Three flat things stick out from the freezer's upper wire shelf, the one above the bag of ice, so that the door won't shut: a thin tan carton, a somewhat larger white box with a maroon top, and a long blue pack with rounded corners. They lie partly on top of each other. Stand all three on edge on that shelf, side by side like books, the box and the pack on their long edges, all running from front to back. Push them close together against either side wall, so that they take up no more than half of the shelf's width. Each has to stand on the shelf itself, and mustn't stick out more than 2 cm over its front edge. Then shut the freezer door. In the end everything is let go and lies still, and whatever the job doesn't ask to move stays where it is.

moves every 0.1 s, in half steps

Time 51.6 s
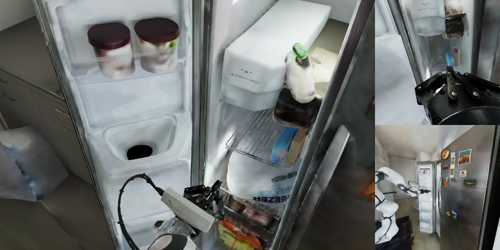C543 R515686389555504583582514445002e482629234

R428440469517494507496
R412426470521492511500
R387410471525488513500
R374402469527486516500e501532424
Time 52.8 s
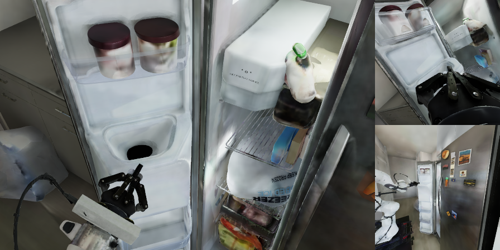C543 R463651377537487592583549473000e487639213

R380416519525486531500
R391428532520488531500
R399440542517490529500
R422456541511494522500
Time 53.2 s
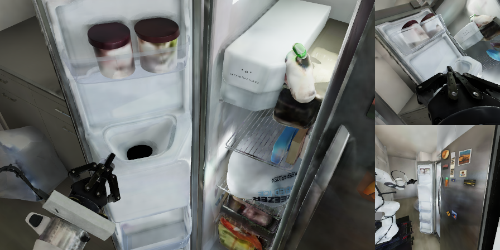C543 R450642377534483592578560483000e487637216

R421456544511494522500
R416454544512494524500
R405448543514492525500
R419456539511492522500
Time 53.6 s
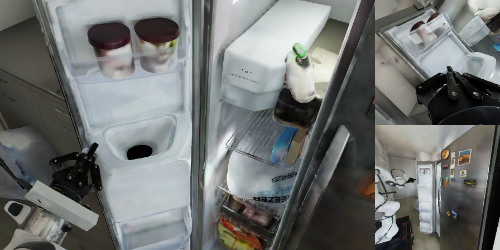C543 R440637380533482593572568487000e484633222

R415456542513492523500
R413456543512492524500
R403450544513492527500
R417460538511492522500
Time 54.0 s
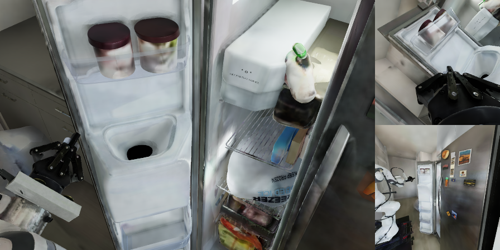C543 R429630383531480593566575494000e481630229

R414458541512492524500
R413458543511492526500
R403452544513492527500
R418460541510492523500
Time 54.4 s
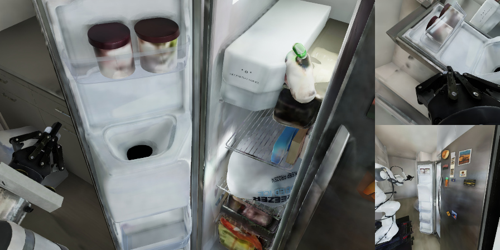C543 R419624386530478593559581500000e477628236

R418460550511494526500
R420458560512496529500
R416454567513496531500
R419454582514498534500
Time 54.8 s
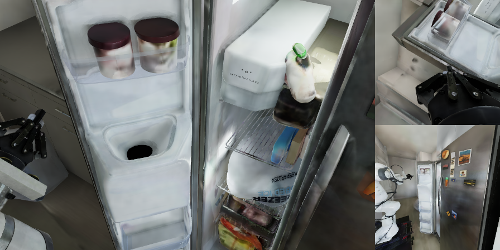C543 R410618391531476592550586505000e471626244

R426454595516502535500
R433456603516504538500
R438458610516506538500
R443460615516506538500
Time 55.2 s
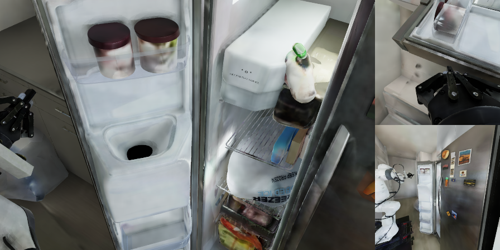C543 R404612402537475589537592511000e463625257

R448462613517508536500
R456472594514506530500
R459476587513504527500
R463478576512504524500
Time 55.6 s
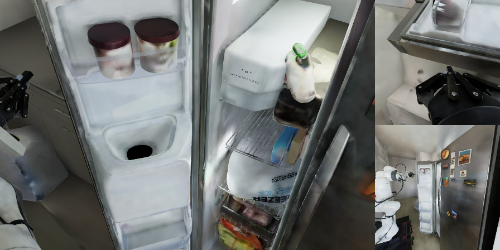C543 R400607413544475586527595514000e455628270

R467478568512504524500
R470480561511502522500
R472486553510502519500
R477490549510502516500
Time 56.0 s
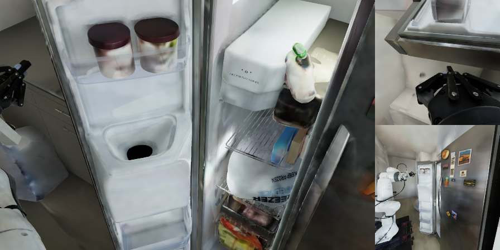C543 R398604419547475585521596517000e451630277

R478492543510502516500
R480492539508500515500
R481494537509500514500
R482494538509500514500
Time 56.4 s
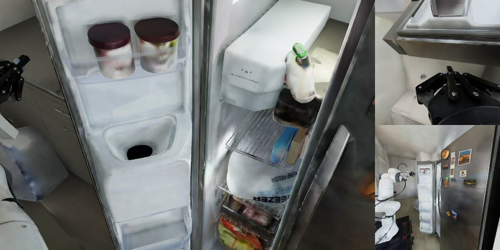C543 R397603422549475584518597518000e448632281

R485496533507500513500
R485500528508500511500
R488502523506500510500
R490502520505500507500
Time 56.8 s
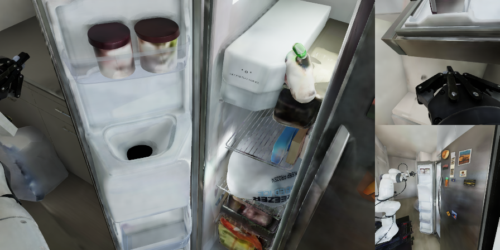C543 R396602424550475583517597519000e447633283

R491502518505498507500
R491502518505498507500
R492504516504498505500
R494502512
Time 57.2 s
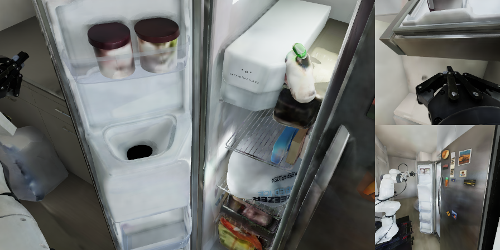C543 R395603425550475583514597521000e446634285

R498500508
R501496503
R503494499
R503494499
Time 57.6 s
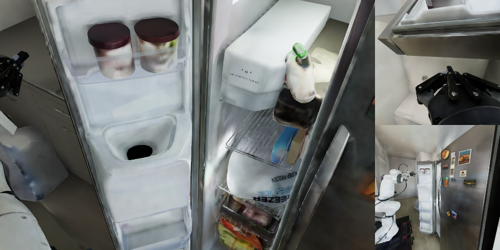C543 R395603426550475583513597521000e445635286

R501496498
hold
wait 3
R510502519500502500500
R519502541500504500500
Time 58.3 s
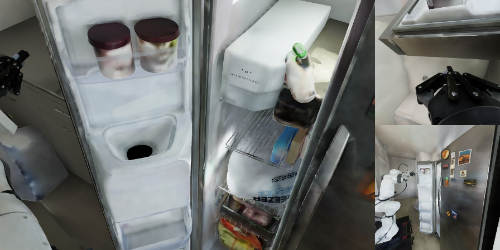C543 R396603426550474582514597522000e445635287

R529502567500508500500
R531500588500510500500
R524500589498508499500
R523500595498506499500
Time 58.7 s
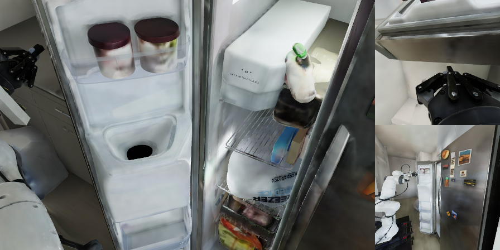C543 R402603436555474579513597522000e443640293

R522496597497506496500
R518494583497504496500
R524492580
R530492576497502496500
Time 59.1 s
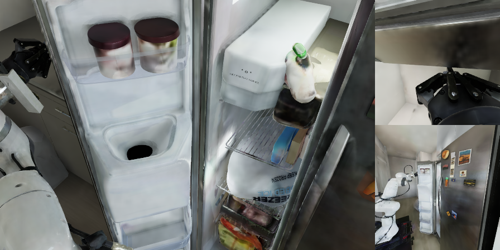C543 R408604447558475577513597521000e441646302

R533490558
R534490543
R521492516498496495500
R511492492498494495500
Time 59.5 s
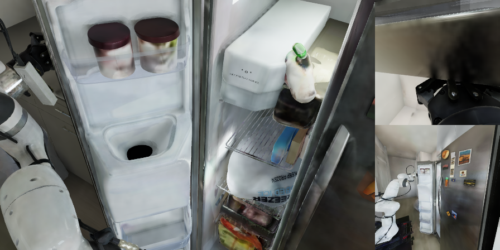C543 R415604453560475576514597521000e441649306

R499494479497494496500
R495496470497496496500
R495498466
R500498462498500499500
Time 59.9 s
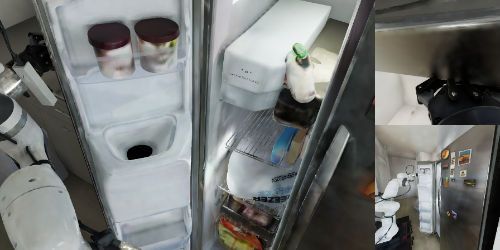C543 R415603451558475577515597521000e442647304

R504498457
R510500455498504499500
R515500449498506499500
R520502445497508501500
